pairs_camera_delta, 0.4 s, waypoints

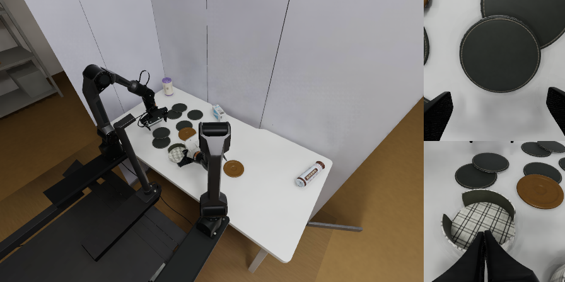R -136 58 1047, -59 -12 80, 71 -54 44, 0. L -318 -99 1210, 4 63 78, -79 49 -36, 99. Camera 890, 0 -67 -74

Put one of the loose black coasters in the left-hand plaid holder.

R: position x=-5 y=+4 z=+1 rotation rx=-0.7 ry=-2.0 rz=+0.7 | L: position x=-5 y=-6 z=+11 rotation rx=-2.3 ry=-0.1 rz=+2.5 grip=+1
